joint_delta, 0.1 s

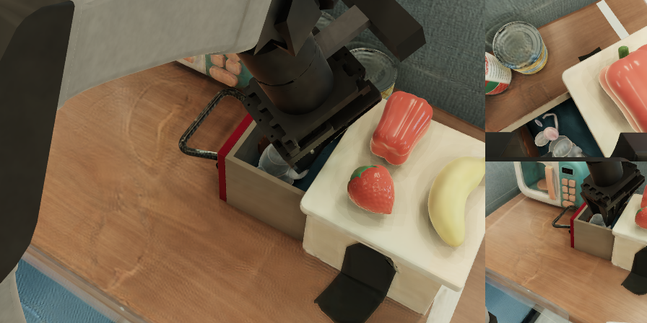R joints -2 100 69 -38 11 23, 359 -25 71, 36 -19 -91, -46 -89 1, 30. Camera 28 -185 597, 47 31 -83, 55 -84 0

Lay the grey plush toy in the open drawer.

R501500503496502505515
